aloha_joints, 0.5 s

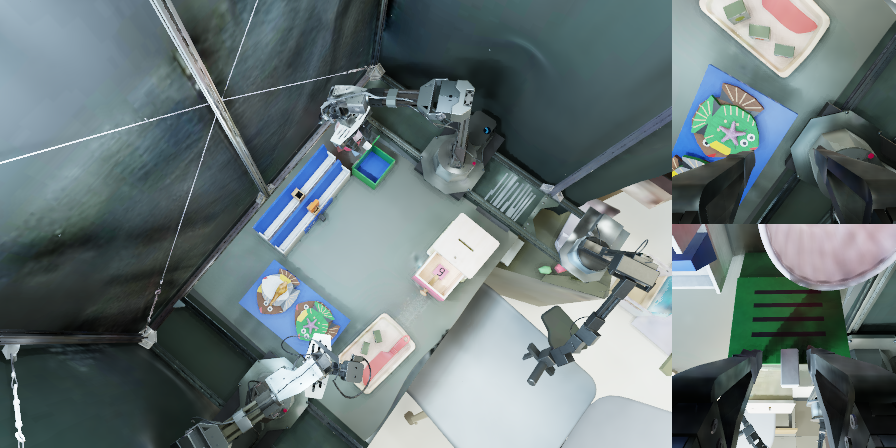R joints -65 10 8 13 98 25, 243 -292 154, -50 0 -86, -1 -100 1, 35. L joints -17 -34 31 0 92 42, -44 296 232, -1 0 -100, -51 86 0, 52. Camera -40 195 1511, 14 -17 -97, -78 -62 -1
[-0.290, -0.587, 0.539, -0.004, 1.610, 0.734, 0.85, -1.138, 0.182, 0.145, 0.230, 1.705, 0.437, 0.58]

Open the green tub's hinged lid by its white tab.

[-0.290, -0.587, 0.539, -0.004, 1.610, 0.734, 0.86, -1.072, -0.008, 0.294, 0.118, 1.506, 0.499, 0.60]
